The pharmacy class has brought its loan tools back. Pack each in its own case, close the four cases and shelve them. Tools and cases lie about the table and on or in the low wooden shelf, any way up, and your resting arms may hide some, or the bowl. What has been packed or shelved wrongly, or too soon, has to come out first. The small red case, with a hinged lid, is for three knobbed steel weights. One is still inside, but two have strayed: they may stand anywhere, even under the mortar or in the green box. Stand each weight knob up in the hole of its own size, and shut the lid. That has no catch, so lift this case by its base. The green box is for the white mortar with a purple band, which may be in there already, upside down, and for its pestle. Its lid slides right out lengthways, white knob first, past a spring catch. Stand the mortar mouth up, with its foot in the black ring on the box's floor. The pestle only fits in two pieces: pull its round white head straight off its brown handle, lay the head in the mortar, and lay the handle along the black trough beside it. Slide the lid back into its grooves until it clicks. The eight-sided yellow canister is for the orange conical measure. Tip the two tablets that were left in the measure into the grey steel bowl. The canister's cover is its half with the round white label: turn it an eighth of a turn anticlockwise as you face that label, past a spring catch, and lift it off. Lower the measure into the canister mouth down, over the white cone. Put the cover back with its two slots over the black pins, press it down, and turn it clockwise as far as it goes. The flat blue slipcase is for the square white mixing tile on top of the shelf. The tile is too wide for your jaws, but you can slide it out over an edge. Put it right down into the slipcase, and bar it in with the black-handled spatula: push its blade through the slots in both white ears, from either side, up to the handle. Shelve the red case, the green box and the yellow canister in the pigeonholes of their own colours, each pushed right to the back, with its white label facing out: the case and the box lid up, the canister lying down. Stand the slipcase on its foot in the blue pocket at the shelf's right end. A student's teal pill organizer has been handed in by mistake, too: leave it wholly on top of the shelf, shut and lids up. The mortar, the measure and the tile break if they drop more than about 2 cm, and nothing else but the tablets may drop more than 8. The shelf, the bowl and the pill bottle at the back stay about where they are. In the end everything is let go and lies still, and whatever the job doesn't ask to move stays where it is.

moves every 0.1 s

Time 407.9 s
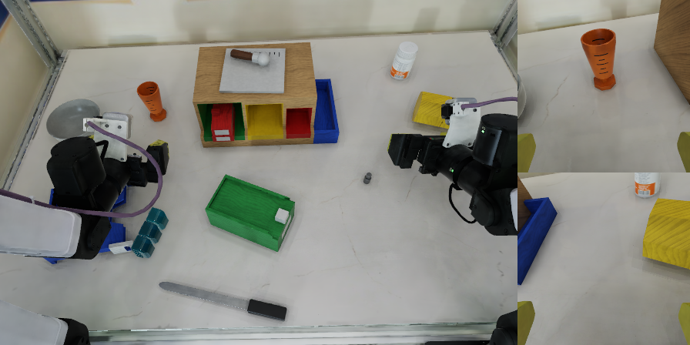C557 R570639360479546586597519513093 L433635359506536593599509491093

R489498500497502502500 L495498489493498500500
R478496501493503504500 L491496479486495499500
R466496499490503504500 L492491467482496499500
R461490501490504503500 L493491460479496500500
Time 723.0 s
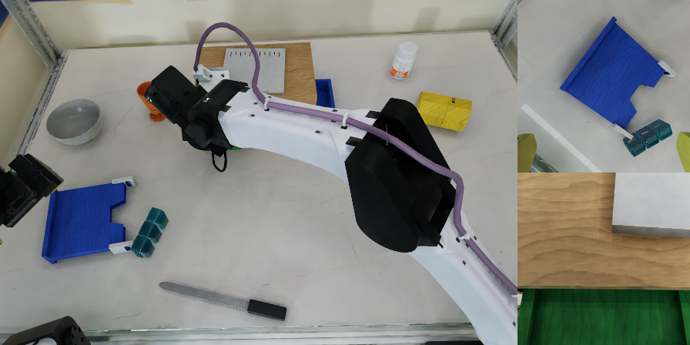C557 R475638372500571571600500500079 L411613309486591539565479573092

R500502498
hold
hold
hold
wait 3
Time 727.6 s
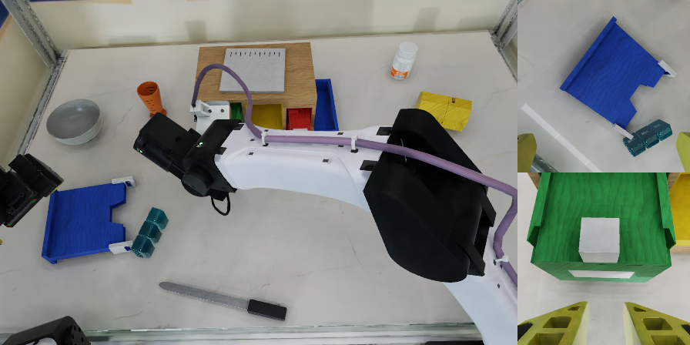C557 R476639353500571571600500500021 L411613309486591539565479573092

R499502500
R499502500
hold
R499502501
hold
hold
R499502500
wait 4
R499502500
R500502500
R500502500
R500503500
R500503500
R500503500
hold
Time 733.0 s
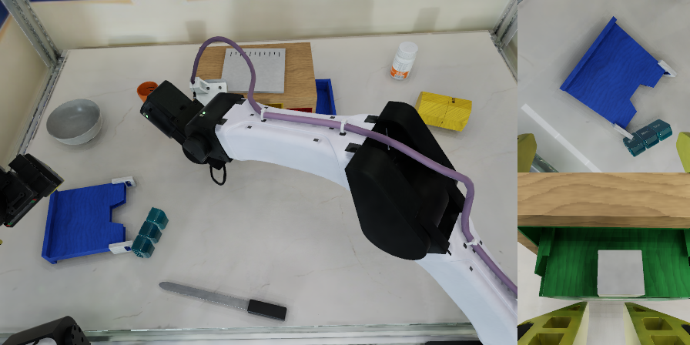C557 R474639366498572570600501502021 L411613309486591539565479573092

R504499504
R504499504
R504499504
R504499504
R504499504
R501496493502502501500
R499494484504503503500
R498493478504503503500
R495486474504502505500
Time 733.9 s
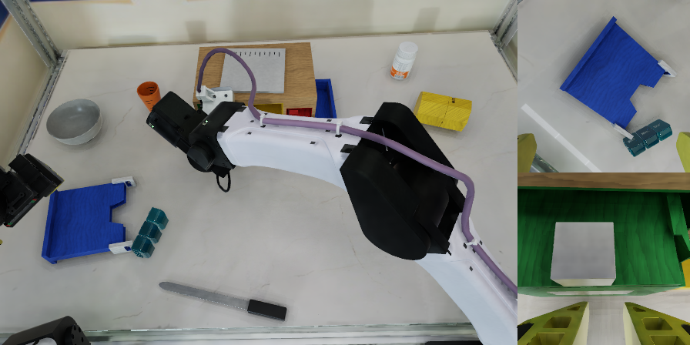C557 R478644365505571570600495498021 L411613309486591539565479573092

R486473473504500508500
R482466473504498509500
R480464471503497510500
R481468472502497509500
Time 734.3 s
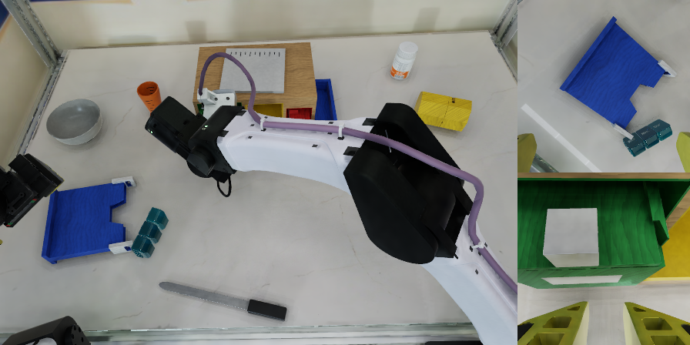C557 R478642363505570572600496496021 L411613309486591539565479573092

R485472473501497507500
R487475473500496505500
R488477474499496505500
R490477473498496504500
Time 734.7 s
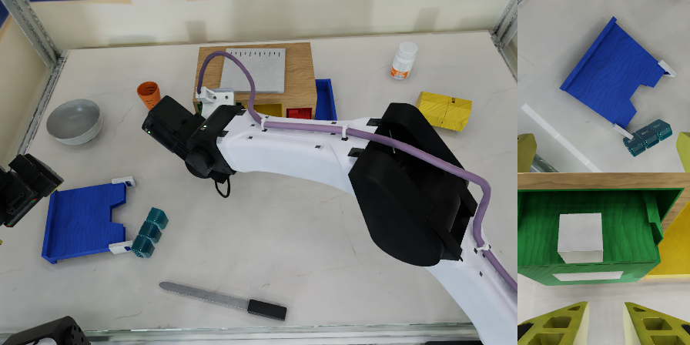C557 R478640362505569572600497496021 L411613309486591539565479573092

R491477472497495503500
R491479472497495503500
R489479473497495503500
R488480474498495504500
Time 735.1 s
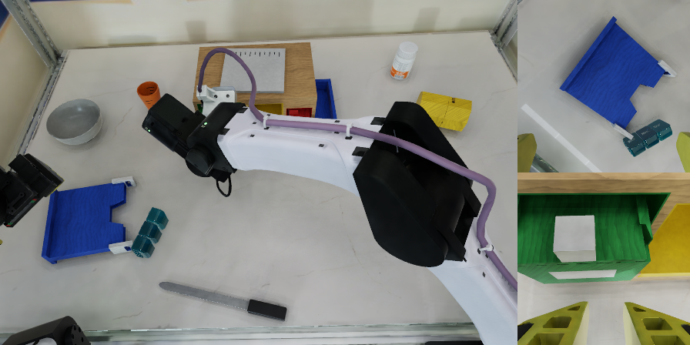C557 R479639362506570571600496496021 L411613309486591539565479573092

R487481474498495504500
R486481475498495504500
R486481475498495504500
R488482478498496505500
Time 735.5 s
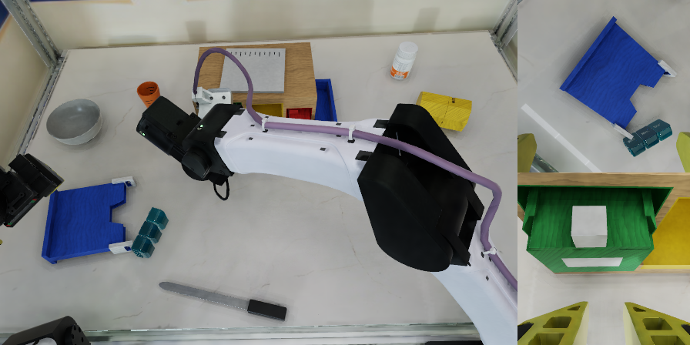C557 R477637359504570571600496498021 L411613309486591539565479573092

R492488486498497504500
R499497495
R502505500
R503508501
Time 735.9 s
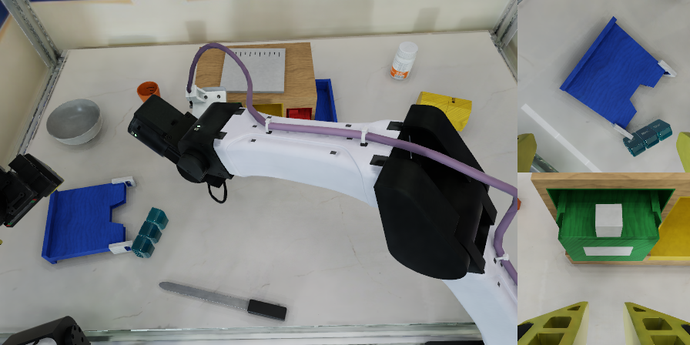C557 R475633355499571571600500501021 L411613309486591539565479573092

R502506501
R501504502
R500504501
R500503502
R500503502
R500503502
R500503502
R500503502
R500503501
R500503501
R500503501
R500502501
R500502501
R500502501
R500502501 L502502512505504502500
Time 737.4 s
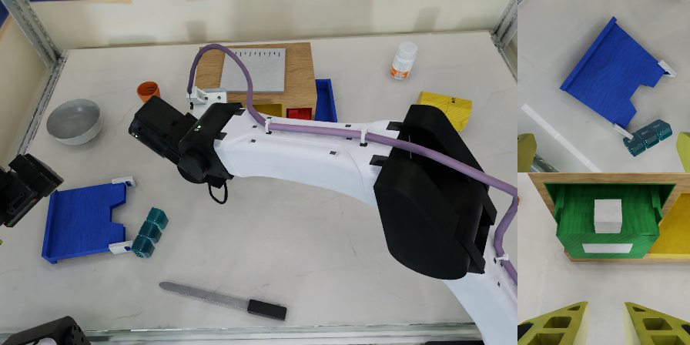C557 R475634355499571570600500501021 L411613309486591539565479573092

R500502501 L505503525510509504500
R500502501 L508506538515513507500
R499502501 L510508546518516509500
R499502501 L505502538516513508500
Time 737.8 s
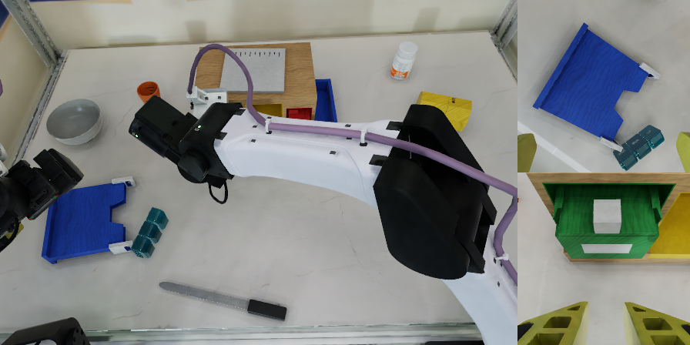C557 R475634355499571570600500501021 L415617316489587548574475563092

L505499542518513510500
L505498547521515511500
R499498501 L505500538517513509500
R499498501 L505500541518513510500
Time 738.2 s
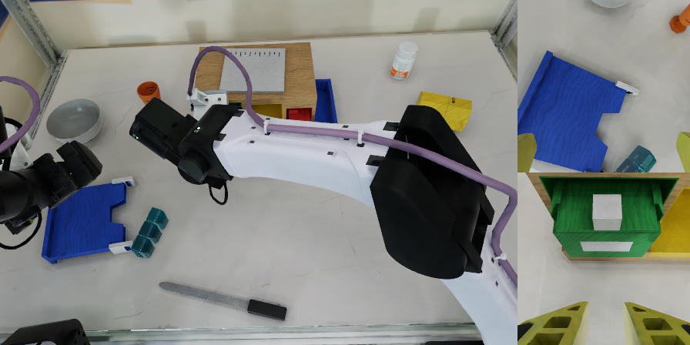C557 R475635355500572570600499501021 L417619326490579560582473550092

R499498501 L507498547520514511500
R499498501 L507499538516512510500
R499498501 L507498541518513511500
R499498501 L508495546522514512500
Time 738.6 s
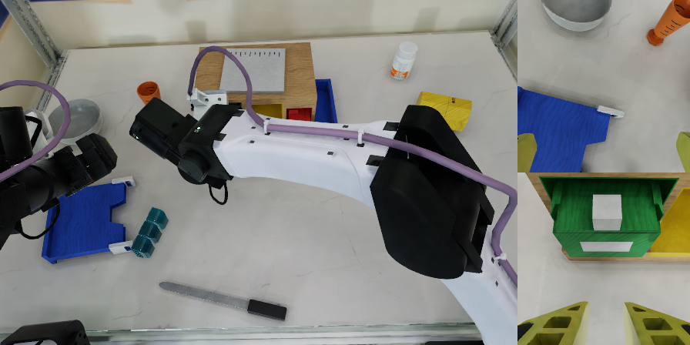C557 R475635355500572570600499501021 L420622336492571570589474536092

R499498501 L506496538518512510500
R499498501 L508496540520513511500
R499498500 L510490546524514512500
R499498500 L515495552526517513500
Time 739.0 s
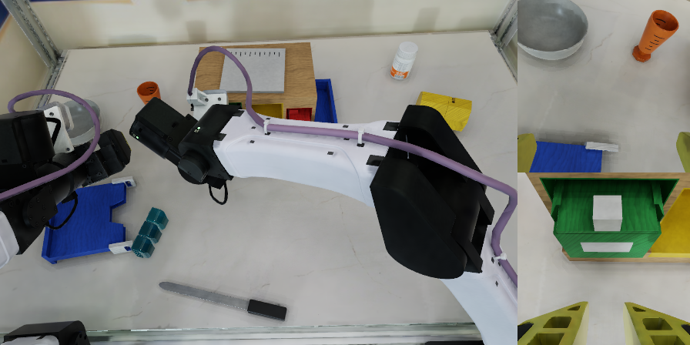C557 R475635355500572570600500501021 L421626344494563578594477526092

L518495553527518513500
R499498500 L518489554530518514500
L519483555533519514500
L519482553533518514500
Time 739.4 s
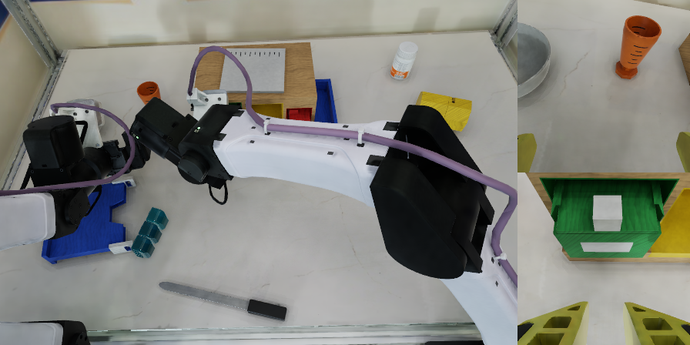C557 R475635355500572570600500501021 L425635360501549587599486507092

L519480548533517514500
L516474536529514511500
L514469533526512509500
L512467532524510507500
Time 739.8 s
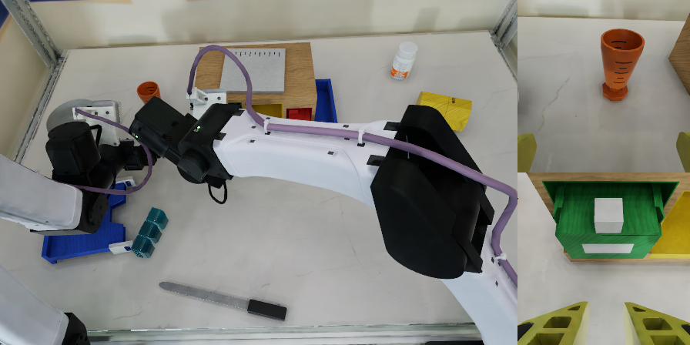C557 R475634355499571570600500501021 L429638369508536593600493494092

L511474530520508506500
L510481521515507505500
L509484517512506504500
L508484515510505503500
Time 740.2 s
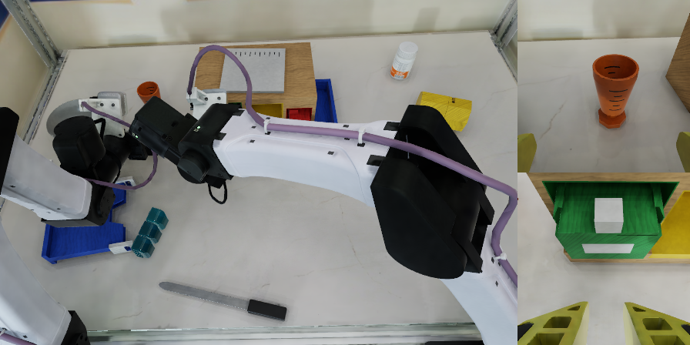C557 R475634355499571570600500501021 L430636375510528595599497491092

L507487515509504503500
L507490511507504502500
L507491511507504502500
L506491511506504502500
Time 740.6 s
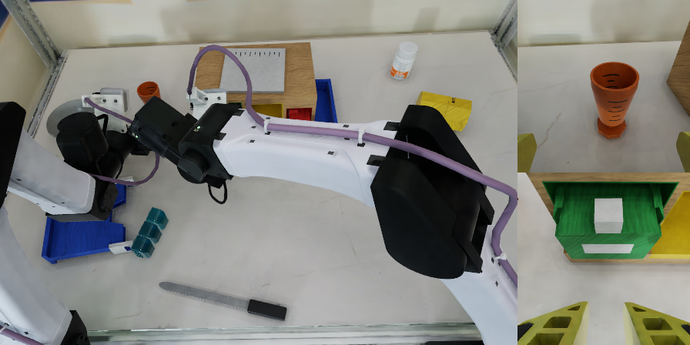C557 R475634355499571570600500501021 L430636378510527596599497490092

L507491513506503502500
L507490510506503502500
L506492507505503502500
L504494504505503502500
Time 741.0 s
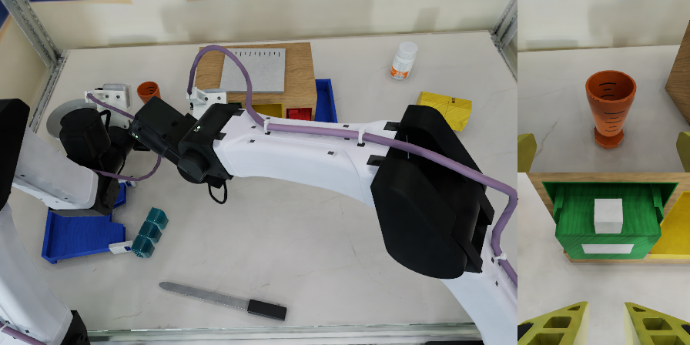C557 R475634355499571570600500501021 L431636380511525596599497489092

L503494504505502502500
L503494504505502502500
L503491504505502502500
L503491503505502502500
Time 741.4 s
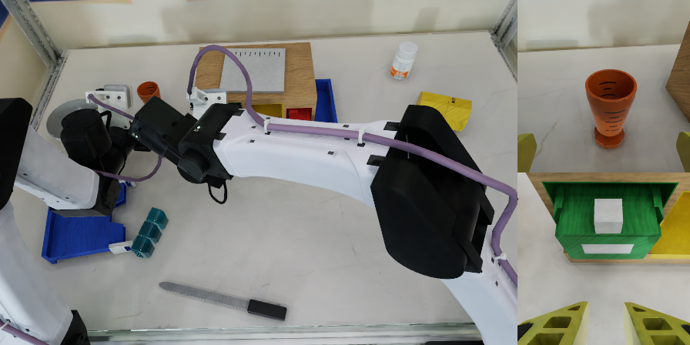C557 R475634355499571570600500501021 L431636380511524596599498489092

L503492502504502501500
L502495501503502501500
L502498501
hold
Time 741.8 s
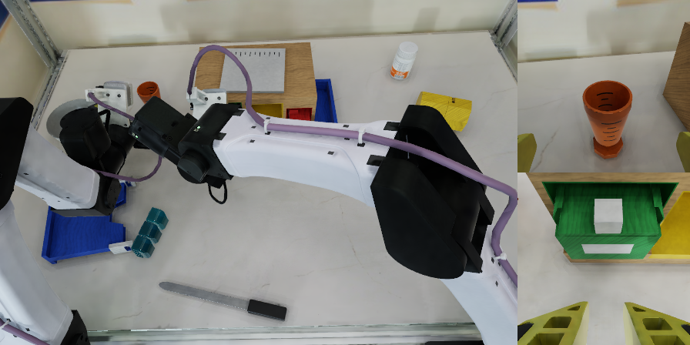C557 R475634355499571570600500501021 L432634381513521597599500487092

hold
hold
L500502499
L499502499
L499502499
L499502499
L499502499
L499502499
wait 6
L495504508499501500500
L491506517499503500500
